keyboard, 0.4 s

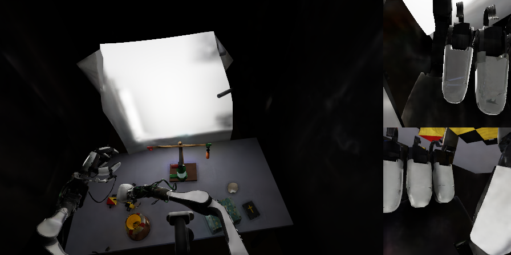R -373 1137 427, -13 87 -47, 96 0 -26, 52, tips 42 106 68, 45 28 76, 27 72 3, 40 72 -13, 54 69 -27. L -371 801 509, 96 -4 29, -29 -23 93, 39, tips 29 -96 68, 27 -30 71, 28 -67 7, 43 -64 -4, 59 -60 -15. Camera 1175, -2 76 65, 100 3 0

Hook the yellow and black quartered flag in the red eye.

R> d6 r7 w11 i4 q2 l2 x19 L> z6
